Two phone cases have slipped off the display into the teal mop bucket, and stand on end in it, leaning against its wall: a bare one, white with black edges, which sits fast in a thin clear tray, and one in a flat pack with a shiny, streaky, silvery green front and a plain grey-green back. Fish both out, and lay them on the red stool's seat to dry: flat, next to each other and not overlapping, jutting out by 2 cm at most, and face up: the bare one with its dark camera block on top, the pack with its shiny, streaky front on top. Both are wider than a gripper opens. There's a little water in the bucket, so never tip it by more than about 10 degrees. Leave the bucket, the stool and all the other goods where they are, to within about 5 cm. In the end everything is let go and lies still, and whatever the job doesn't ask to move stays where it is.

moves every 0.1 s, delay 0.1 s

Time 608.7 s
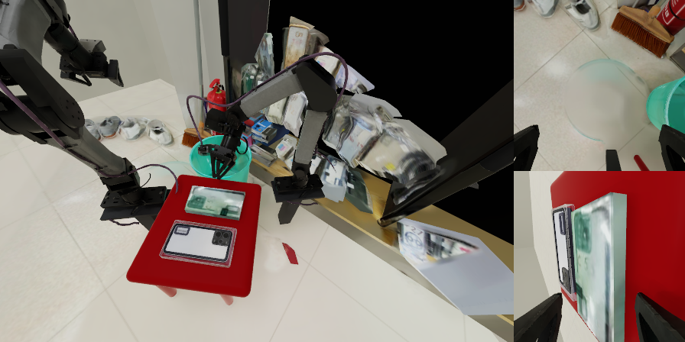C549 R474612340470555422506583556057 L377569397490587549599503516090

R513461518503497496500
R514474511503497495500
R514487506502498494500
R514497503502498494500
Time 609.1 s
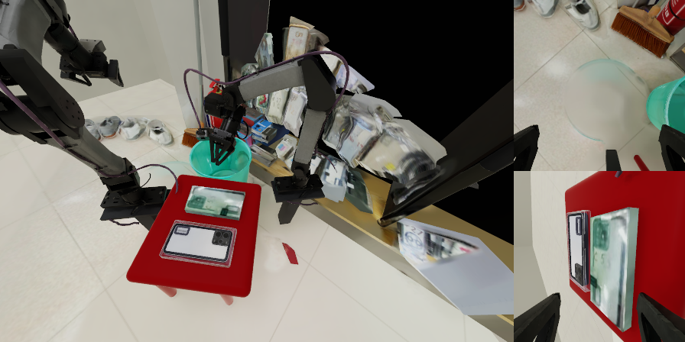C549 R474602343472556422505582557057 L377569397490587549599503516090

R510499504502499495500
R507499505503499497500
R505499505503499498500
R504499505503500498500
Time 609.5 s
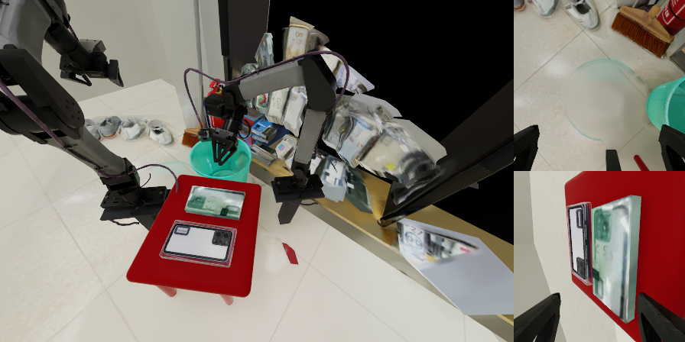C549 R476602343474556422506582557057 L377569397490587549599503516090

R503500504
R502501502
hold
hold
